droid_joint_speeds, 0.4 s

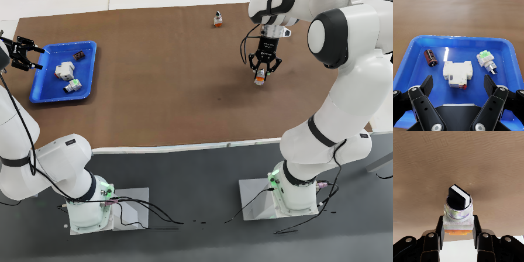R joints -3 11 6 -124 11 102 16, 401 -327 57, -54 17 -83, -30 -95 0, 37. L joints 26 24 7 -101 -43 92 138, 529 589 115, 6 -75 -66, -100 -7 0, 85. Camera -272 -23 967, 43 -1 -90, -7 -100 -2

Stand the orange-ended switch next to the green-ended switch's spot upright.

[0.00, 0.00, 0.00, 0.00, 0.00, 0.00, 0.00, 1.00, -0.01, -0.01, 0.01, -0.01, 0.00, 0.00, 0.00, 0.03]
